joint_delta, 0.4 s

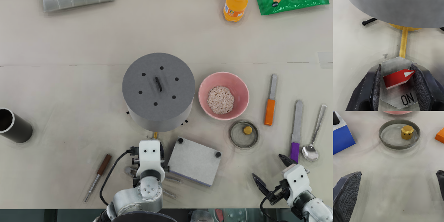R joints 8 -41 -21 6 26 9 61, 239 -260 37, 69 57 -46, 63 -78 -2, 81. L joints -11 6 -35 -29 -42 46 72, 268 38 27, 79 9 -60, 12 -99 0, 31. Camera 93 -16 923, 29 3 -96, 10 -99 0

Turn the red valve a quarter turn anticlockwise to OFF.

L500491496506512485512515
